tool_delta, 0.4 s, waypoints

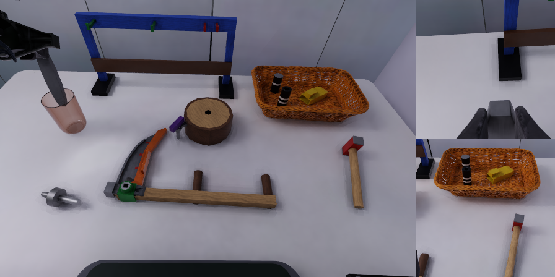R 281 165 129, 1 50 87, 100 -2 0, 100. L -329 232 420, -2 66 75, 100 0 2, 19. Camera 439, 2 76 65, 100 -3 0

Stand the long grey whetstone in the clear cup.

R500500500 L466500533499498500481
